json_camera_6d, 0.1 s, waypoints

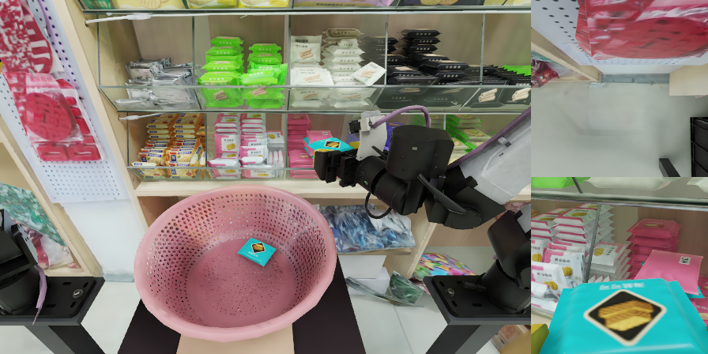R 149 -55 529, -37 -47 80, 93 -21 30, 76. L -576 -197 491, -1 46 89, 100 0 1, 94. Camera 415, -1 -83 -56
{"right": {"position": [0.149, -0.055, 0.529], "rotation": [-0.026, -0.856, -0.517, 0.930, -0.211, 0.302], "gripper": 0.076}, "left": {"position": [-0.576, -0.197, 0.491], "rotation": [-0.007, -0.886, 0.465, 1.000, -0.003, 0.010], "gripper": 0.094}}

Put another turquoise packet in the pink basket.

{"right": {"position": [0.074, 0.022, 0.543], "rotation": [-0.351, -0.909, -0.226, 0.765, -0.417, 0.491], "gripper": 0.075}, "left": {"position": [-0.576, -0.197, 0.491], "rotation": [-0.007, -0.886, 0.464, 1.000, -0.003, 0.009], "gripper": 0.094}}
